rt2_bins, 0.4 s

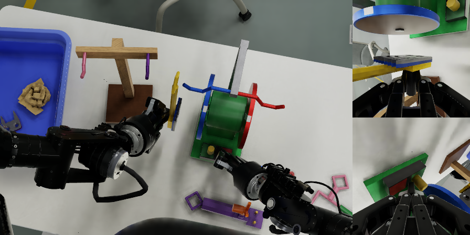R 382 0 46, 52 59 -62, -15 77 62, 0. L 411 147 132, 68 -24 -69, -71 2 -71, 17. Camera 78 32 1034, 35 9 -93, 25 -97 0

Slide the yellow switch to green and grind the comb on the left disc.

0 128 128 128 128 128 128 254 128 128 128 128 128 128 255
